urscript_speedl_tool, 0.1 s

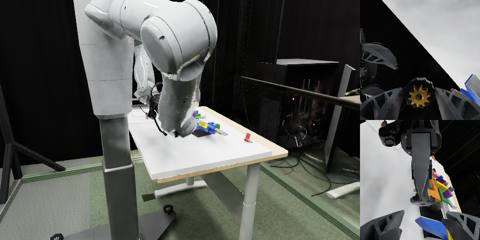R -7 303 896, -2 31 95, 67 -71 25, 47. L -16 313 949, 60 31 -74, 44 64 63, 33. Camera 422, 0 32 95, 100 0 0

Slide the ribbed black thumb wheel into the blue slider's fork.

speedl(in_tool([0.009, -0.009, 0.059, -0.01, -0.01, 0.03]), a=5) # right
rq_move(103) # right
speedl(in_tool([0.000, 0.000, 0.000, 0.00, 0.00, 0.00]), a=5) # left
rq_move(255) # left
